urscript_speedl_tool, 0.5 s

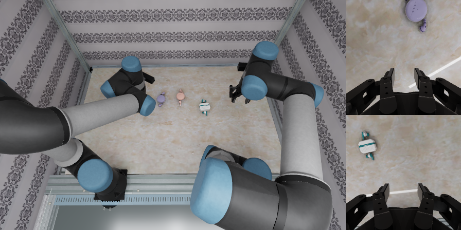R 297 724 483, 0 100 0, 99 0 -11, 50. L -179 844 551, -1 100 -1, 85 0 -53, 36. Camera 951, -1 87 49, 100 2 0

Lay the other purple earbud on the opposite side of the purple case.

speedl(in_tool([0.000, 0.000, 0.000, 0.00, 0.00, 0.00]), a=5) # right
rq_move(106) # right
speedl(in_tool([-0.141, -0.082, -0.060, 0.01, 0.01, 0.00]), a=5) # left
rq_move(104) # left
